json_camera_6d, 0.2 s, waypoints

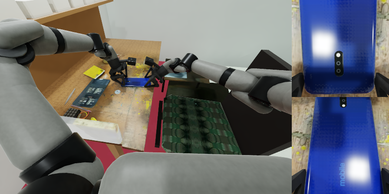R 3 -91 640, -77 43 48, 2 -73 68, 79. L -123 -99 637, 33 68 66, -4 71 -71, 77. Base. Camera 409, 0 -70 -72
{"right": {"position": [0.003, -0.091, 0.640], "rotation": [-0.639, -0.532, -0.555, 0.016, -0.730, 0.683], "gripper": 0.079}, "left": {"position": [-0.123, -0.099, 0.637], "rotation": [0.943, -0.208, -0.259, -0.039, 0.705, -0.708], "gripper": 0.077}, "base": [0.000, 0.000, 0.000]}

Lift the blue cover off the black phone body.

{"right": {"position": [0.004, -0.089, 0.642], "rotation": [-0.642, -0.541, -0.543, 0.026, -0.723, 0.690], "gripper": 0.063}, "left": {"position": [-0.122, -0.108, 0.628], "rotation": [0.943, -0.208, -0.259, -0.039, 0.705, -0.708], "gripper": 0.063}, "base": [0.000, 0.000, -0.001]}
